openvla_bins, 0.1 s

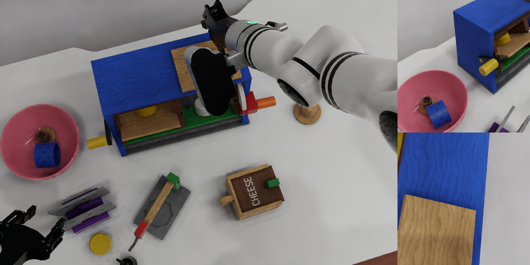R 15 -187 829, -36 -36 86, -32 -82 -48, 0. L -245 139 768, 26 -37 89, 92 37 -12, 47. Camera 947, 0 -29 -96

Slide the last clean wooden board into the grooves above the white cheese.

127 127 131 130 130 126 0 127 129 128 128 127 128 193
